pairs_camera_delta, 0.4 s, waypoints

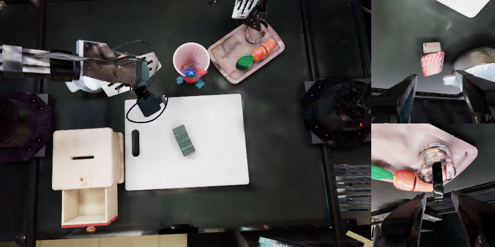R 217 -293 690, 47 36 80, 42 -90 16, 35. L -158 -148 669, -23 -21 95, -85 52 -9, 51. Camera 712, -1 -17 -99

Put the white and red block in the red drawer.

R: position x=-18 y=-21 z=-71 rotation rx=-0.3 ry=+0.3 rz=-0.2 grip=+1 | L: position x=-11 y=-11 z=+55 rotation rx=+0.0 ry=+0.3 rz=+1.4 grip=+1
